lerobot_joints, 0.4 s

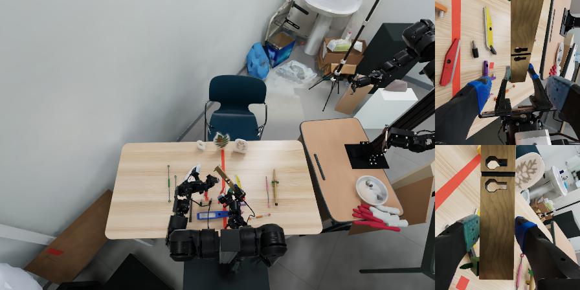R joints -6 9 -40 83 -46 -30 -27, 318 -65 133, 97 -3 -23, 17 -62 77, 32. L joints -14 -18 9 93 -72 21 69, 325 35 190, 35 -74 -58, 9 -59 80, 57. Camera -97 46 1329, 49 -3 -87, -4 -100 1
{"right_j1.pos": -6.4, "right_j2.pos": 8.9, "right_j3.pos": -39.7, "right_j4.pos": 83.2, "right_j5.pos": -45.9, "right_j6.pos": -30.4, "right_j7.pos": -27.5, "right_grip.pos": 34, "left_j1.pos": -14.1, "left_j2.pos": -17.7, "left_j3.pos": 9.2, "left_j4.pos": 93.0, "left_j5.pos": -71.7, "left_j6.pos": 21.2, "left_j7.pos": 69.0, "left_grip.pos": 61}

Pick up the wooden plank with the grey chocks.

{"right_j1.pos": -6.3, "right_j2.pos": 7.7, "right_j3.pos": -39.4, "right_j4.pos": 81.8, "right_j5.pos": -50.1, "right_j6.pos": -30.5, "right_j7.pos": -26.2, "right_grip.pos": 0, "left_j1.pos": -16.4, "left_j2.pos": -13.6, "left_j3.pos": 9.9, "left_j4.pos": 87.8, "left_j5.pos": -69.4, "left_j6.pos": 21.1, "left_j7.pos": 69.3, "left_grip.pos": 60}
